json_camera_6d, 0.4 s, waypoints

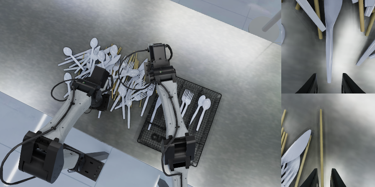R 63 -117 992, -4 -24 97, 99 -12 2, 17. L -174 47 964, -2 24 97, 98 17 -3, 30. Camera 1002, 0 -23 -97
{"right": {"position": [0.063, -0.117, 0.992], "rotation": [-0.113, -0.964, -0.240, 0.993, -0.120, 0.017], "gripper": 0.017}, "left": {"position": [-0.174, 0.047, 0.964], "rotation": [0.174, -0.956, 0.235, 0.985, 0.172, -0.027], "gripper": 0.030}}

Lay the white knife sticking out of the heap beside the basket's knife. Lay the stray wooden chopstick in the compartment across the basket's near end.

{"right": {"position": [0.057, -0.107, 1.007], "rotation": [-0.121, -0.975, -0.187, 0.991, -0.128, 0.027], "gripper": 0.016}, "left": {"position": [-0.174, 0.046, 0.977], "rotation": [0.174, -0.958, 0.226, 0.985, 0.172, -0.028], "gripper": 0.030}}
